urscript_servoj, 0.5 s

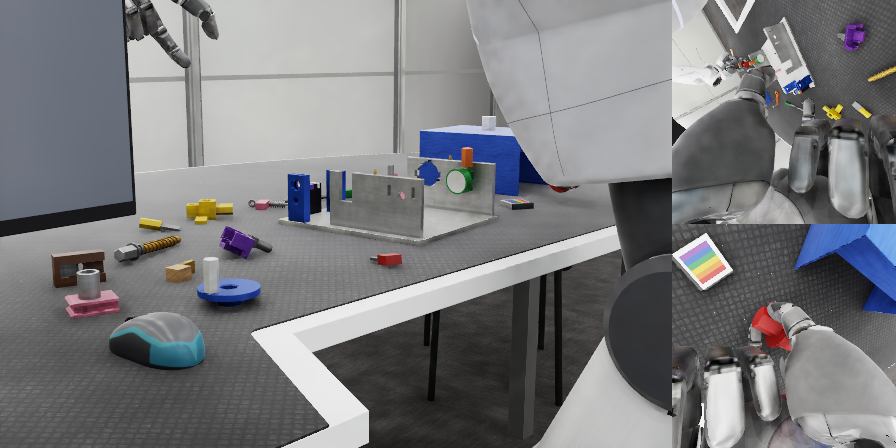R joints -42 -115 93 110 107 -53 1, 292 -373 45, 53 20 -83, 85 -18 50, 22, tips -50 -81 195, -48 -112 195, -28 -79 94, -8 -80 88, 11 -86 81. L joints 157 -50 -89 90 -44 24 22, 413 305 265, -43 -50 -75, 87 0 -50, 52, tips -55 69 193, -54 133 194, -26 85 90, -5 87 85, 13 92 75. Camera -397 926 251, 67 -72 -20, -73 -68 0
servoj([-0.7276, -2.0031, 1.6207, 1.9266, 1.8593, -0.9280, 0.0260]) # right
rq_move(196) # right
set_thumb([-0.050, -0.081, 0.195]) # right
set_index([-0.048, -0.112, 0.195]) # right
set_middle([-0.028, -0.079, 0.094]) # right
set_ring([-0.008, -0.080, 0.088]) # right
set_little([0.011, -0.086, 0.081]) # right
servoj([2.7359, -0.8763, -1.5620, 1.5685, -0.7677, 0.4183, 0.3903]) # left
rq_move(117) # left
set_thumb([-0.055, 0.069, 0.193]) # left
set_index([-0.054, 0.133, 0.194]) # left
set_middle([-0.026, 0.085, 0.090]) # left
set_ring([-0.005, 0.087, 0.085]) # left
set_little([0.013, 0.092, 0.075]) # left

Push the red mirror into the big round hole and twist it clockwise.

servoj([-0.5399, -2.0321, 1.4916, 1.9825, 1.8792, -0.9598, -0.0009]) # right
rq_move(228) # right
rq_move(110) # left
set_thumb([-0.054, 0.069, 0.193]) # left
set_index([-0.054, 0.132, 0.194]) # left
